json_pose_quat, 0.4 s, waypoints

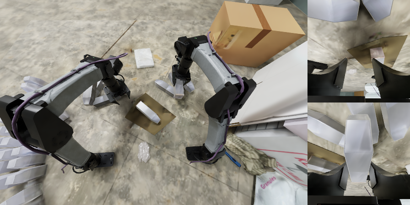R 407 -194 124, 7 -3 -100, -10 -99 2, 49. L 326 157 98, -2 -2 -100, 52 -85 0, 66. Camera 96 -5 613, 37 -5 -93, -6 -100 3
{"right": {"position": [0.407, -0.194, 0.124], "rotation": [0.014, 0.998, -0.051, 0.033], "gripper": 0.049}, "left": {"position": [0.326, 0.157, 0.098], "rotation": [0.005, 0.962, 0.272, -0.010], "gripper": 0.066}}

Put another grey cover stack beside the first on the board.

{"right": {"position": [0.363, -0.126, 0.113], "rotation": [-0.006, 0.985, 0.168, 0.046], "gripper": 0.036}, "left": {"position": [0.363, 0.283, 0.127], "rotation": [-0.004, 0.993, 0.121, -0.002], "gripper": 0.073}}
